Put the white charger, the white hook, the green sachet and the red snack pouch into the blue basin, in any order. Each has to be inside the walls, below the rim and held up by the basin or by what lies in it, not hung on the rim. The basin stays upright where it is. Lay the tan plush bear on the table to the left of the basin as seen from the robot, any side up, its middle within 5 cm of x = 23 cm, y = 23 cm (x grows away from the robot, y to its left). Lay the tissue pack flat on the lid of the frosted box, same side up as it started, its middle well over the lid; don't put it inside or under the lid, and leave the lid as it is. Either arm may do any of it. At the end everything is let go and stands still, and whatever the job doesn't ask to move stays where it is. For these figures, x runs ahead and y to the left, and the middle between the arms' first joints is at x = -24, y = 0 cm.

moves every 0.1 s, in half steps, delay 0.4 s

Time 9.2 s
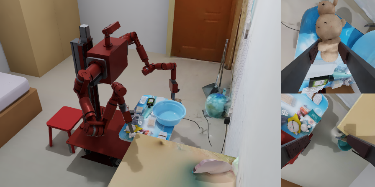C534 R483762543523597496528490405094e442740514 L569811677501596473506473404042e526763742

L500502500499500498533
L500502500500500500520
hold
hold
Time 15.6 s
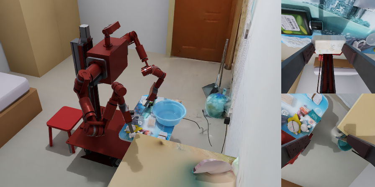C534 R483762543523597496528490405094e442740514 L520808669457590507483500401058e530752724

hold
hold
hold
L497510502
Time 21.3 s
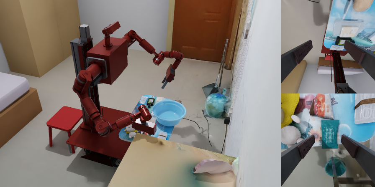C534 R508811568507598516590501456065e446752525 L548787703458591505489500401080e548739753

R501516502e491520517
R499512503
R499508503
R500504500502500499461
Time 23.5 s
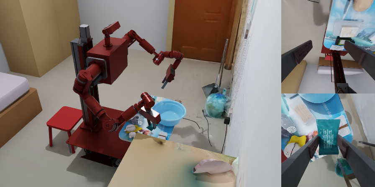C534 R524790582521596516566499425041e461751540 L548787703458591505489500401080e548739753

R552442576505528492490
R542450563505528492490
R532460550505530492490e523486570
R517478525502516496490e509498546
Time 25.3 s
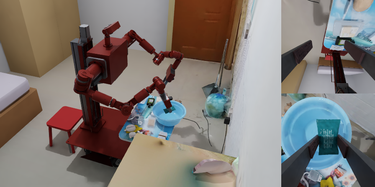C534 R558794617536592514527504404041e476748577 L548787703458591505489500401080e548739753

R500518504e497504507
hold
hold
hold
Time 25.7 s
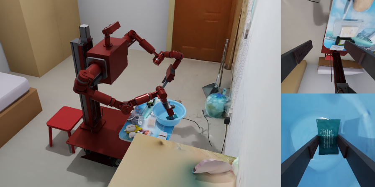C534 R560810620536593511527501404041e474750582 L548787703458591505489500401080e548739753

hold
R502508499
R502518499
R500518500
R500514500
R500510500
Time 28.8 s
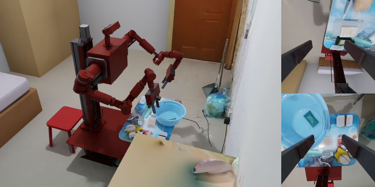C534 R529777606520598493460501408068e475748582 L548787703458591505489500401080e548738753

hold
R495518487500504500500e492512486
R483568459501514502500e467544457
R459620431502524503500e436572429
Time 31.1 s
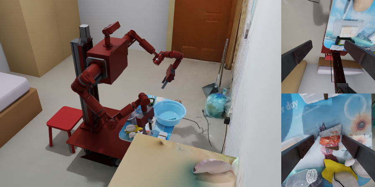C534 R514817589514599491444501417068e452768562 L548787703458591505489500401080e548738753

R500500500500500500482
R500500500500500500482
R500500500500500500482
R501490502
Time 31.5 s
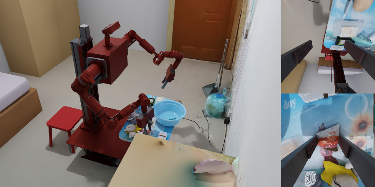C534 R514818589514599491444501417048e452768562 L548787703458591505489500401080e548738753

R502480503
R507460508501488497490
R512444512503476493490
R522430517505472492490
R530418524503472493490
R542420535503472493490
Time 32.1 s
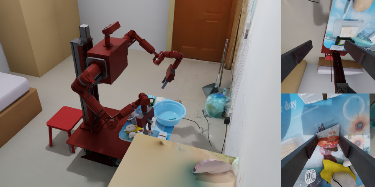C534 R515812590516598492450501413048e455766562 L548787703458591505489500401080e548738753

R551426542503472493490
R555434546504472495490
R559440551506472494490
R561442552505472492490
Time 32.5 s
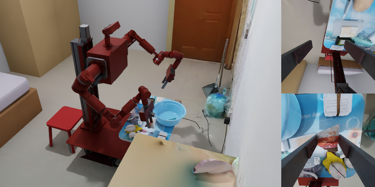C534 R522796596522598498470505405047e463759562 L548787703458591505489500401080e548738753

R561444552503472493490e541456541
R550452545503472493490e530466535
R538462536503472493490
R520478518502486496490
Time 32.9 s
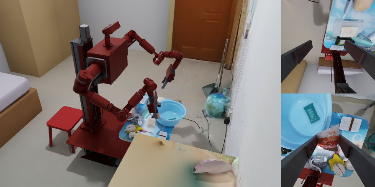C534 R534783606525597507492509401047e473749566 L548787703458591505489500401080e548738753

R504494502
hold
hold
hold
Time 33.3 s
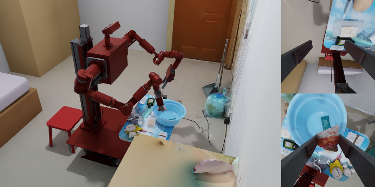C534 R542776612527595512507511401047e478744570 L548787703458591505489500401080e548738753

R505518513e496506509
R516566546503500501490e488522531
R521616578e478536553
R514640590e472540566
R502628581e471534561
R495582554498500501490e481520542
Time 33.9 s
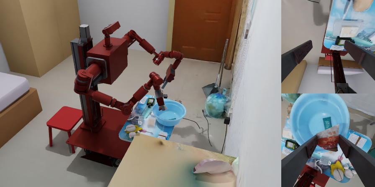C534 R544786619527595514506513401047e476747575 L548787703458591505489500401080e548738753

R497532523e493506520
R499506503
hold
hold
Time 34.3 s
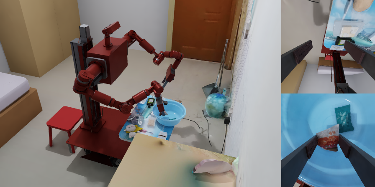C534 R544808633526596514506513401047e472752583 L548787703458591505489500401080e548738753

hold
R501508502
R501518502499498498490
R500518500
R499516498
R500512500
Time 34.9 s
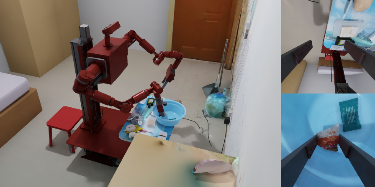C534 R545809634527595514506513401047e471753586 L548787703458591505489500401080e548738753

R500508500
R500504500500500500518
R500502500500500500518
R500500500500500500509
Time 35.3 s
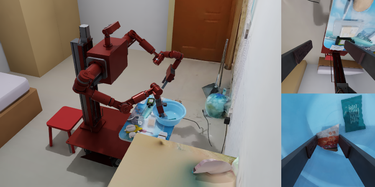C534 R545812634527595514507513401047e470754586 L548787703458591505489500401080e548738753

hold
hold
hold
R500490500
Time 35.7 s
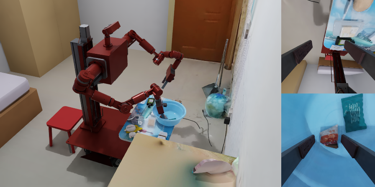C534 R545812634527595514507513401064e470754586 L548787703458591505489500401080e548738753

R499480503
R493460504501510497500
R490444506500518493500
R473430509501520490495
R454422509501522490495
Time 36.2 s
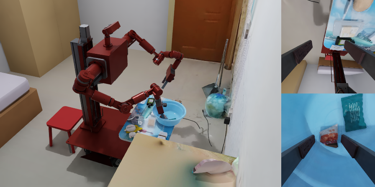C534 R544810634527595513506512401064e470754586 L548787703458591505489500401080e548738753

R439428511502520492500e495506499
R432436511502520492500e496506500
R426442512501520490500
R422448509500520493500
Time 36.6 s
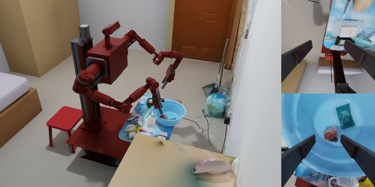C534 R539796635535593509492512401060e470755587 L548787703458591505489500401080e548738753

R436456510500520493500
R450466509501520490500
R473484505501512495500
R494496501e507494496
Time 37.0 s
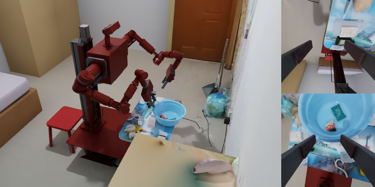C534 R523783637541591504477515404060e468756589 L548787703458591505489500401080e548738753

Re509492492
hold
hold
hold
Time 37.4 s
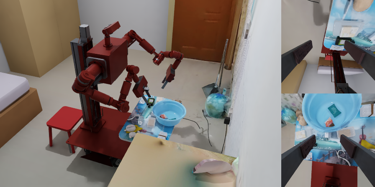C534 R516778638545589501469517407060e466757593 L548787703458591505489500401080e548738753

R505512504e498504497
R514544512e489514493
R521582520e478524487
R523608523e470530485
R517618520e468530486
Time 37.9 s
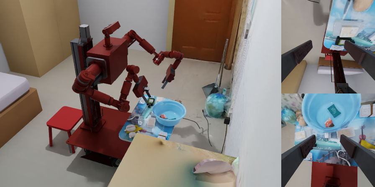C534 R518781639546589501469517406060e465758592 L548787703458591505489500401080e548738753

R508606514e472526489
R502566508e483514494
R499526503e495504499
R500506500
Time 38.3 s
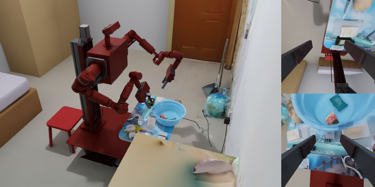C534 R522800644545589501469517406060e462762590 L548787703458591505489500401080e548738753

hold
hold
hold
R502506496
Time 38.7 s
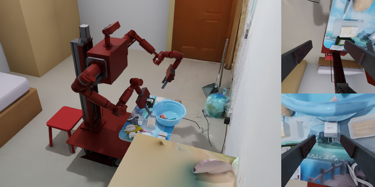C534 R522809644545589501469517406060e459765588 L548787703458591505489500401080e548738753

R507516491
R508518490498498501500
R508518490
R508516493
R505514497e487508505
R504510500e486508508
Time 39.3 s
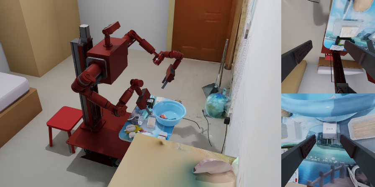C534 R523811643545589500469516406060e458765587 L548787703458591505489500401080e548738753

R501506502
R500502500501500502460
R500502500501500502460
R500500500500500500473
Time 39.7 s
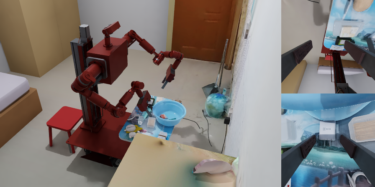C534 R524815642545589500469515406060e457766587 L548787703458591505489500401080e548738753

R502500499500500500478
R500500500500500500478
R500500500500500500478
R493492504
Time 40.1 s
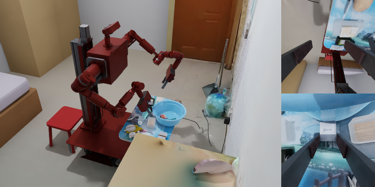C534 R524815642545590500469515406040e456766587 L548787703458591505489500401080e548738753

R486486508
R477474516498492501490
R468462521497484502490
R463442524498484504490
R460426526498484504490e515484526
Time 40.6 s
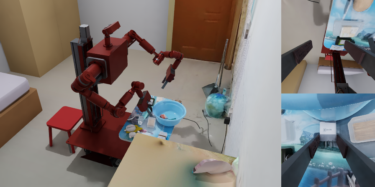C534 R523814642544590500469515406040e457766588 L548787703458591505489500401080e548738753

R478416513497482502490
R497412502498484504490
R524418486498484504490
R545426473497484502490
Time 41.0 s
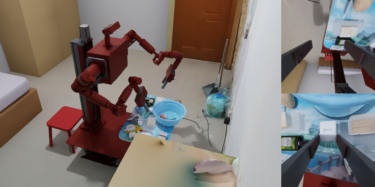C534 R514800648541591504482512402040e461762590 L548787703458591505489500401080e548738753

R558434468497484502490
R563438465497484502490e553442471
R553450471498484504490
R543460479498484504490
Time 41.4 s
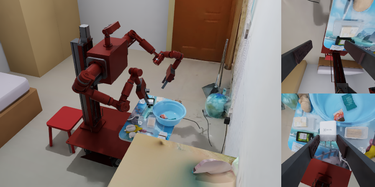C534 R520783644539592507495509401040e470753591 L548787703458591505489500401080e548738753

R523480488498492501490
R507494496
hold
hold
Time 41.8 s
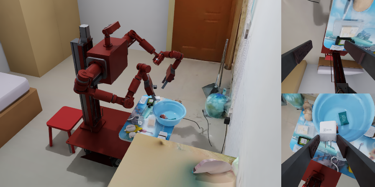C534 R531773639535593509506507400040e477745587 L548787703458591505489500401080e548738753

hold
R507512500500496500490e498504497
R525544495499490503490e494512485
R543582486499484505490e488520477
R551608476498480504490e484526470
R548614464495480503490e483528468
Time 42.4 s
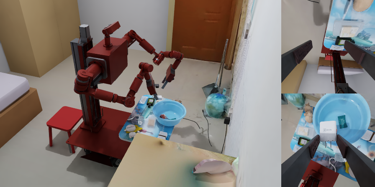C534 R533775639535593510509508401040e478744584 L548787703458591505489500401080e548738753

R538602459498486504490e485522474
R524568470498492501490e489516481
R509526488e496506493
R502504499
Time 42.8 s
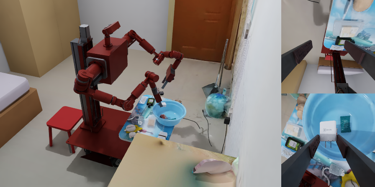C534 R542794634532594513522506403040e476748580 L548787703458591505489500401080e548738753

hold
hold
hold
R500510500
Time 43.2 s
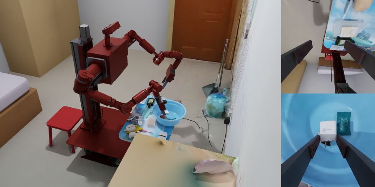C534 R545803630530594513525505403040e474750577 L548787703458591505489500401080e548738753

R500520500
R497520499
R499516498
R500510500
R500508500
R500504500501500502514
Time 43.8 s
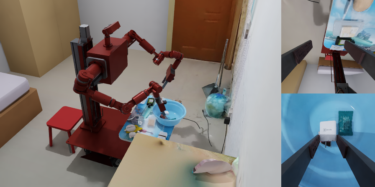C534 R545806631530594513525506403040e473751577 L548787703458591505489500401080e548738753

R500500500501500502514e496504509
R500500500500500500507e495506508
hold
hold
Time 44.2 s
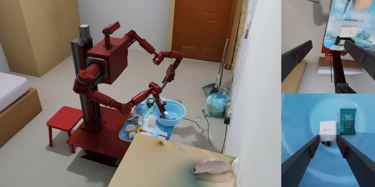C534 R545808631530595513525506403046e473752578 L548787703458591505489500401080e548738753

hold
R496490498
R492480498
R482466497498488501500
